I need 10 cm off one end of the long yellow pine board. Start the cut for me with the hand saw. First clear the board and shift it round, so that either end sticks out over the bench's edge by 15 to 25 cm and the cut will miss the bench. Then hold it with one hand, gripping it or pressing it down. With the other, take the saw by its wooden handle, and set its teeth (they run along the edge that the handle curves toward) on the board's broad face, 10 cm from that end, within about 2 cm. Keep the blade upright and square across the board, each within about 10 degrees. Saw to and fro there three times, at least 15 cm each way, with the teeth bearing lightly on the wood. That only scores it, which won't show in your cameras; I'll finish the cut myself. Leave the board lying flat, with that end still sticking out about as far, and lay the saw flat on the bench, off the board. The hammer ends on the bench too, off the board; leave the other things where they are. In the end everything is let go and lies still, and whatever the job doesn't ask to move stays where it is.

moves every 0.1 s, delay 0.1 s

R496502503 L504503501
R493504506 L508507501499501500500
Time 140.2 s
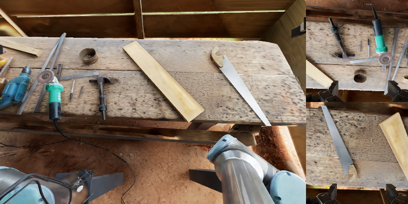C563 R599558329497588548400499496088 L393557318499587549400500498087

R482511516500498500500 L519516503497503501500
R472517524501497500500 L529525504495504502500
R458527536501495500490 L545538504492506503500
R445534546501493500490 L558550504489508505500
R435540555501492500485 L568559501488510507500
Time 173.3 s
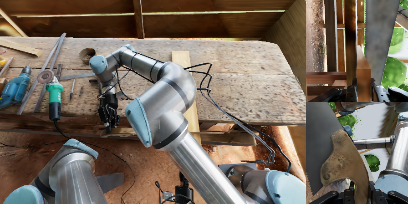C563 R452635282520495402465406498028 L535660264513500599500400500024

R540499498
R564498498
R586497498
R601497496
R607497496
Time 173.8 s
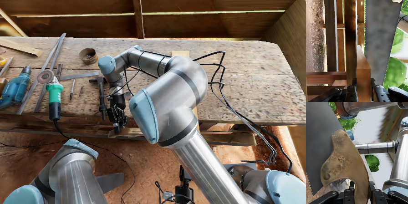C563 R464636282520495402465406498028 L535660264513500599500400500024

R608498495
R590498495
R571498495
R547498496
R528498498
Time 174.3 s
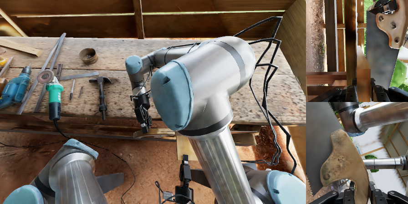C563 R493636282520495402465406498028 L535660264513500599500400500024

R506498499
R489498500
R461498501
R437498502
R415499502
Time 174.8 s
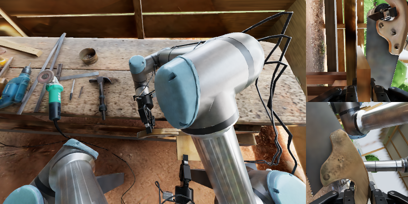C563 R493635282520495402465406498028 L535660264513500599500400500024

R400499502
R395499502
R394499501
R413499500
R431499499
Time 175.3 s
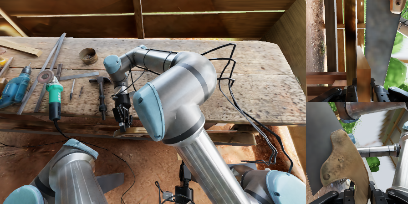C563 R465635283520495402465406498028 L535660264513500599500400500024

R456499499
R474499499
R496499499
R513499499
R541499498
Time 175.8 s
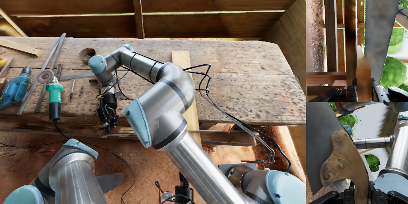C563 R451635282520495402465406498028 L535660264513500599500400500024

R565498498
R588497498
R604498496
R610498495
R611498494
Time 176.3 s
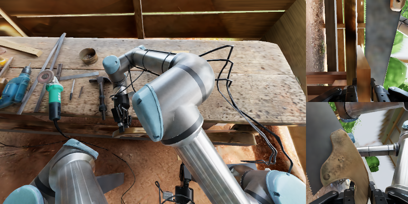C563 R473636282520495402465406498028 L535660264513500599500400500024

R593498494
R574498494
R550498495
R531498496
R509498497
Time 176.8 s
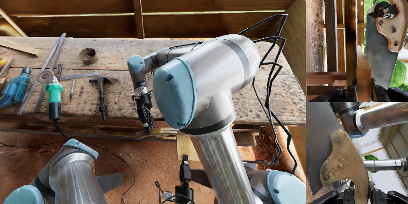C563 R495635282520495402465406498028 L535660264513500599500400500024

R492498498
R463499499
R438499501
R415500501
R400500501
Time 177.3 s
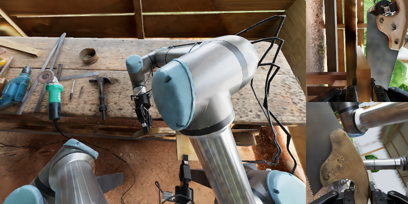C563 R489635282520495402465406498028 L534660264512500599500400500024

R394500501
R393500500
R411500499
R430500498
R455500497
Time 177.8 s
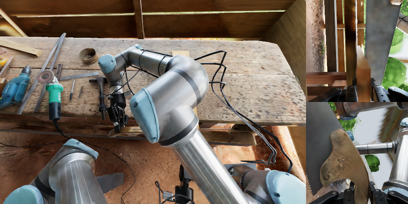C563 R457635283520495402465406498028 L535660264513500599500400500024

R473500497
R495500497
R511500497
R539500497
R562499497
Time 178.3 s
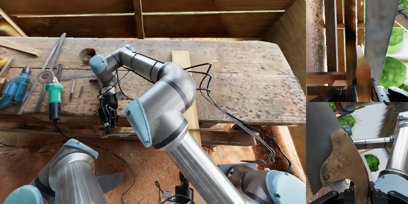C563 R454636282520495402465406498028 L535660264513500599500400500024

R585498497
R600499495
R606499494
R607499493
R588499493
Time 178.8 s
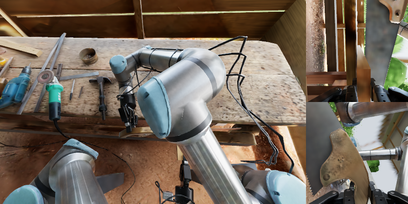C563 R477635283520495402465406498028 L535660264513500599500400500024

R570499494
R545499495
R527499497
R514499498
R507499499
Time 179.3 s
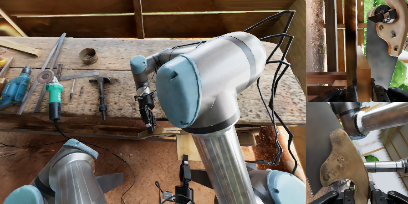C563 R497635281520495402465406498028 L535660264513500599500400500024

R503499499
hold
R498500500
R497500500
R497500500
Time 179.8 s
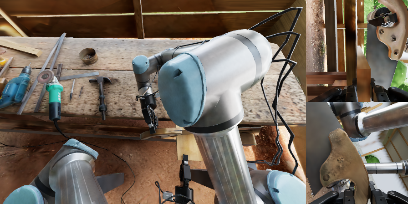C563 R499635281520495402465406498027 L535660264513500599500400500024

R497500500
R497500500
hold
hold
hold
hold
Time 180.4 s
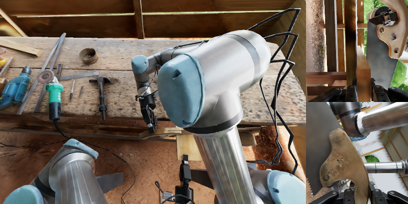C563 R498635281520495402465406498027 L535660264513500599500400500024

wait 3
R501500500500501501490
R501500500501502501490
R501500500501505501490
R500500501502507502490
R499499501503509502490
R499499501503511502490
R499499501503512502490
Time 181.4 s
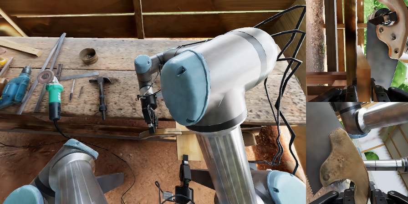C563 R498635281515496401466406499028 L535660264513500599500400500024

R498500502503512502490
R498500501503510501490
R498500501503508501490
R499499501502505500490
R499499501501503500490
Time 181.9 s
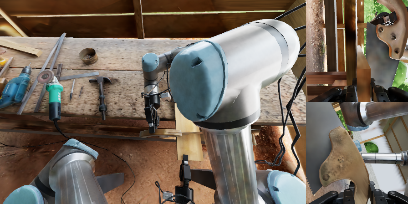C563 R498635282503500400468405499028 L535660264513500599500400500024

hold
hold
hold
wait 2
R490500499
R481500499500501499490
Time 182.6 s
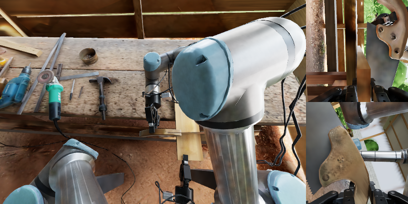C563 R498635282502500400468405500028 L535660264513500599500400500024

R457500499
R436501499
R415501500
R400501501
R394501501
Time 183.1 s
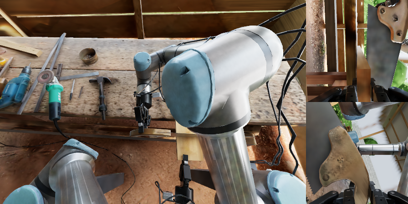C563 R481635282500500400467406500028 L534660264512500599500400500024

R393502501
R412502500
R430502500
R455502499
R474502499
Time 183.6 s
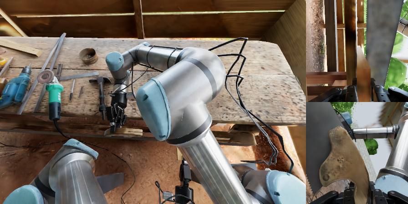C563 R455635283500500400467406500028 L535660264513500599500400500024

R486502499
R494502499
R497502499
R499502499
hold
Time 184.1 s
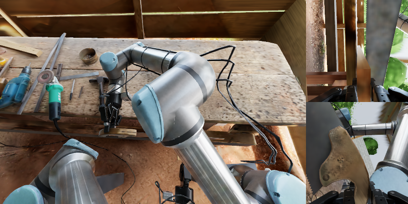C563 R450635282500500400467406500028 L535660264513500599500400500024

hold
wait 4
R510499500
R519498500
R544497500
R565495500
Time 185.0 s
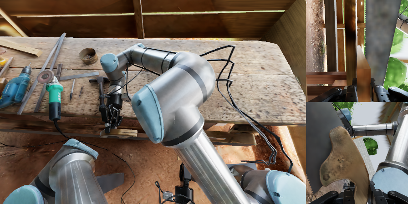C563 R452636282501500400467406500028 L535660264513500599500400500024

R586496499
R600497497
R606498496
R607498496
R589498496
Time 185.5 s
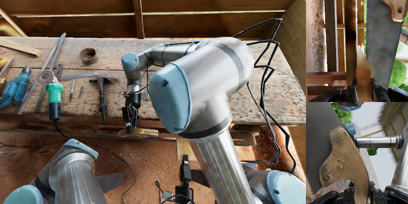C563 R477635282501500400467406500028 L535660264513500599500400500024

R570498496
R545498497
R527499498
R505499500
R488499501
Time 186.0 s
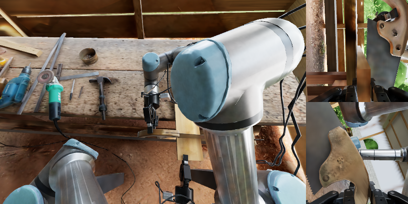C563 R497635281501500400467406500028 L535660264513500599500400500024

R461499502
R437499503
R415499503
R400499503
R394499503
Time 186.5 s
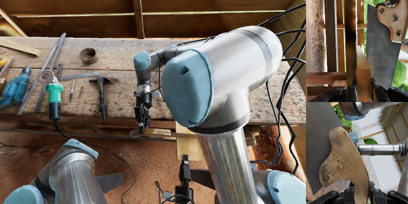C563 R481635282501500400467406500028 L534660264512500599500400500024

R393499502
R411499501
R429499500
R454499499
R472499499
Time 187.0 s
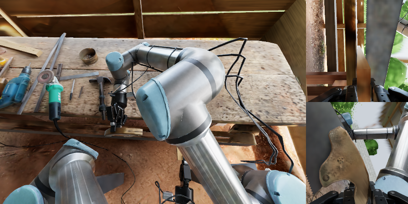C563 R454635283501500400467406500028 L535660264513500599500400500024

R495499499
R512500499
R540500499
R563499499
R585498498
